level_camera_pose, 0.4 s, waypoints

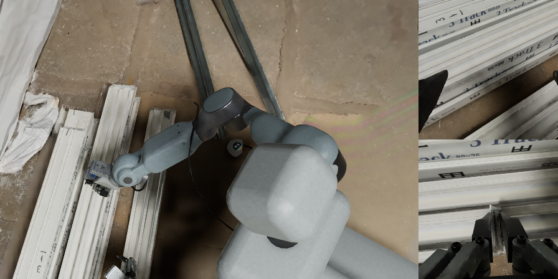R -387 1697 596, -49 86 10, 20 0 98, 11. L -318 1608 307, -64 57 51, 62 0 78, 101. Camera 1836, 0 91 42, 100 0 0
R403924399451586510520500598011 L420902327436557551562500578101

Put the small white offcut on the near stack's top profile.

R403927399450586510519500598000
